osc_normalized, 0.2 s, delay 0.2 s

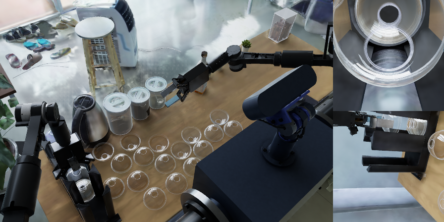R 500 -87 304, 12 94 -32, 15 -34 -93, 83. L 505 318 162, 1 2 -100, 7 100 3, 75. Camera -120 393 1114, 53 -42 -74, -62 -79 0

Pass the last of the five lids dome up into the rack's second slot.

[0.000, 0.000, 0.000, 0.000, 0.000, 0.000, -1.00, -0.004, 0.003, -0.072, 0.000, 0.000, 0.000, -0.79]
